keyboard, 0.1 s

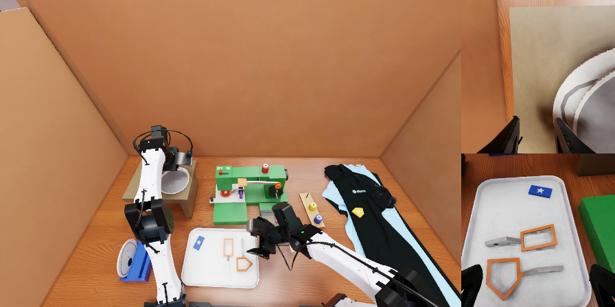R 51 727 258, -78 61 10, 13 0 99, 87. L -278 630 570, 1 88 48, -1 48 -88, 30. Camera 863, -2 71 70, 100 3 0

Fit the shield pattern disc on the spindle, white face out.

L> d1 x1
